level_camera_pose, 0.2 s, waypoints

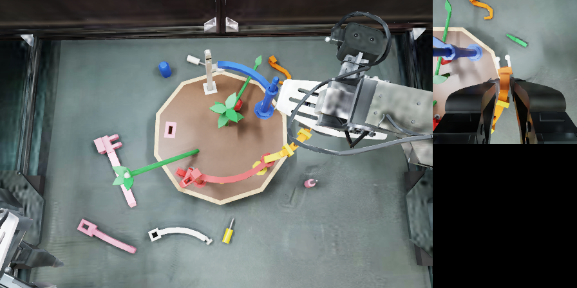R 154 527 162, 5 96 26, 95 3 -30, 10. L -243 506 -80, 46 87 -19, 36 1 93, 24. Camera 718, -1 98 22, 100 1 0
R538632290505596526595503470010 L439627230546587481536501593024

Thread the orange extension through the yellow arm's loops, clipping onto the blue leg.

R537632289507596526593503464000
